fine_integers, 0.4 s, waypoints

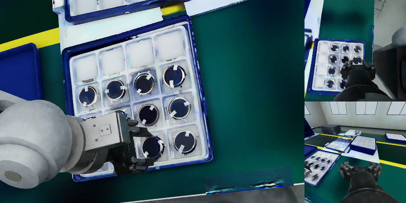R 296 -344 166, 77 21 -60, 27 -96 1, 102. L 180 -12 40, 0 -20 -98, -100 -8 1, 45. Camera 114 -225 697, 22 29 -93, -12 -94 -32
29574,-34372,16571,-26851,-3801,-13428,10180,18003,-1200,4046,21952,-20286,2052,4501

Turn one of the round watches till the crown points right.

29574,-34372,16571,-26851,-3801,-13428,10180,18028,-597,3987,22259,-20428,1896,3388
